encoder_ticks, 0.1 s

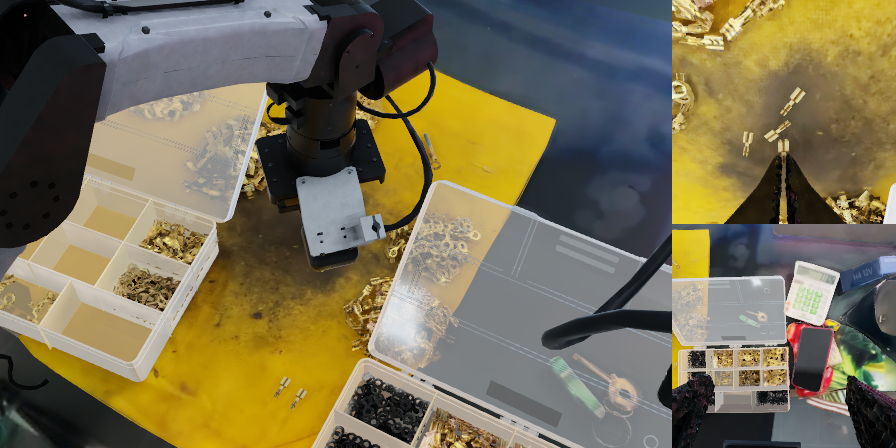R joints -14 78 99 -83 -7 -13, 281 -276 306, 47 1 -88, 1 -100 0, 94. L joints -19 130 103 -66 0 114, 400 95 26, -4 2 -100, -72 69 4, 6. Camera 18 -161 739, 45 28 -85, 52 -86 -1
1891,2933,3172,1100,1972,1899,94,1829,3522,3222,1294,2046,3348,6

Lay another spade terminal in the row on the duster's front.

1891,2933,3172,1100,1972,1899,94,1828,3497,3220,1297,2046,3352,0
